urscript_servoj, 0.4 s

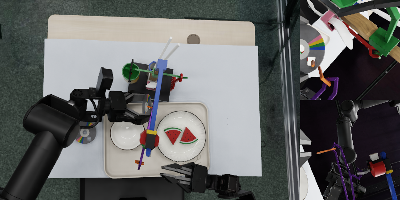R joints 24 -29 34 -71 -42 -51 67, 126 -93 153, 27 95 18, 94 -21 -28, 13. L joints -5 18 -27 -87 23 34 -57, 319 -34 127, -1 -96 -27, -74 -18 65, 80. Camera 298 16 867, 6 -8 -100, 1 -100 8
servoj([0.4256, -0.5128, 0.5861, -1.2433, -0.7396, -0.8903, 1.1778]) # right
rq_move(223) # right
servoj([-0.0821, 0.3150, -0.4768, -1.5233, 0.4007, 0.5920, -0.9958]) # left
rq_move(65) # left

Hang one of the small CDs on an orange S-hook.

rq_move(222) # right
servoj([-0.0703, 0.3042, -0.4926, -1.4557, 0.3913, 0.5206, -1.0209]) # left
rq_move(104) # left
